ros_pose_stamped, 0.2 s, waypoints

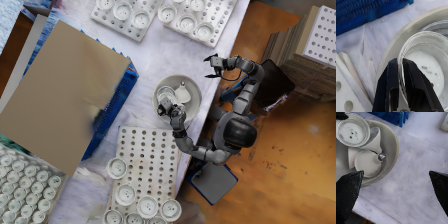R 225 -275 275, 74 32 -60, 39 -92 -2, 82. L 388 -18 175, 68 -19 -70, -45 -87 -19, 7. Camera 297 104 1504, 3 -8 -100, -94 -34 0
right_pose: {position: {x: 0.2254, y: -0.2753, z: 0.2748}, orientation: {x: -0.876, y: -0.174, z: -0.439, w: 0.096}}
right_gripper: {position: 0.0818}
left_pose: {position: {x: 0.3885, y: -0.0183, z: 0.1746}, orientation: {x: 0.888, y: -0.251, z: 0.385, w: 0.001}}
left_gripper: {position: 0.0069}

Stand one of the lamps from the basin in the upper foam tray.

left_pose: {position: {x: 0.3871, y: -0.0188, z: 0.2001}, orientation: {x: 0.890, y: -0.252, z: 0.381, w: 0.002}}
left_gripper: {position: 0.0000}
